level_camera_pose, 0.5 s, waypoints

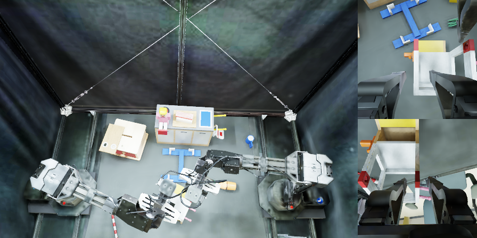R 78 1038 175, -21 87 -44, 90 0 -44, 32. L -32 1032 157, 23 87 44, 90 -1 -45, 33. Camera 1245, 2 90 44, 100 -2 0
R519760294479587456590500456032 L492758289523587544590499455033

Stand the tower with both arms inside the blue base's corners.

R518763291479587455590500457032 L494763292523587544590499456032
